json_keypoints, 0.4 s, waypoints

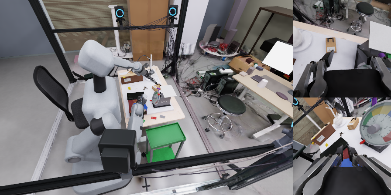R 315 262 136, 32 82 -47, 72 -53 -45, 17. L 481 414 173, 62 4 -79, 26 -95 16, 73. Camera 126 -650 1070, 17 68 -71, 97 -23 1
{"right": {"points": [276.6, 163.1, 192.8, 301.4, 271.8, 144.7, 327.9, 252.2, 128.2]}, "left": {"points": [406.9, 409.9, 267.8, 492.9, 370.2, 180.7, 468.8, 458.7, 166.0]}}

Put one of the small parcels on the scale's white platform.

{"right": {"points": [276.7, 162.7, 192.1, 300.9, 271.6, 144.1, 327.9, 251.7, 127.2]}, "left": {"points": [427.3, 451.4, 194.4, 512.1, 421.4, 98.5, 477.8, 523.3, 96.5]}}
